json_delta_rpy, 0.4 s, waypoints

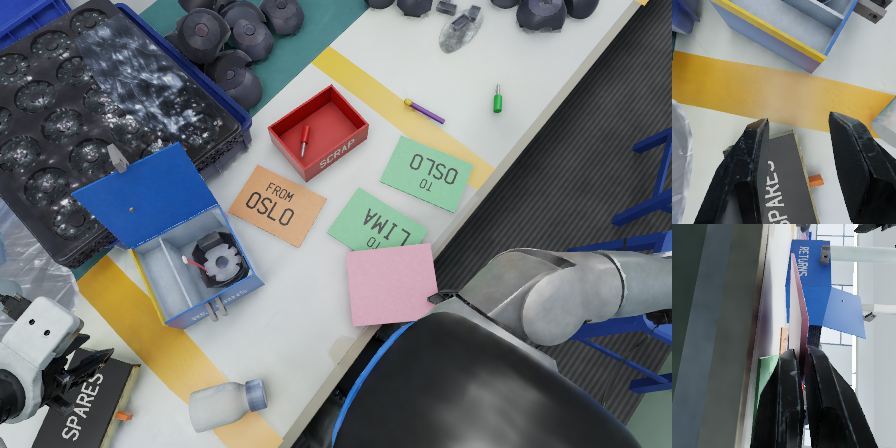R 30 -149 36, 81 57 -11, 8 8 99, 3. L 349 166 158, 4 -47 -88, -100 -8 0, 30. Camera 102 10 690, 18 -25 -95, -82 -57 0

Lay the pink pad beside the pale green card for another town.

{"right": {"position": {"x": -1.0, "y": 0.3, "z": -17.5}, "rotation": {"roll": 0.2, "pitch": 0.0, "yaw": 0.1}, "grip": 0.00}, "left": {"position": {"x": -0.1, "y": 0.1, "z": -0.3}}}
